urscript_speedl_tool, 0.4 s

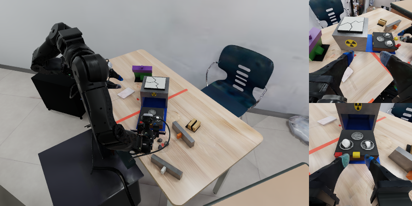R -25 761 661, 10 37 93, 99 -1 -10, 35. L -190 657 870, 92 40 -3, -4 1 -100, 60. Camera 825, 0 68 73, 100 0 0

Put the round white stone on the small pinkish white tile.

speedl(in_tool([0.006, 0.000, -0.108, 0.00, 0.00, 0.00]), a=5) # right
rq_move(156) # right
speedl(in_tool([-0.033, 0.158, 0.149, -0.07, -0.80, 0.04]), a=5) # left
rq_move(122) # left
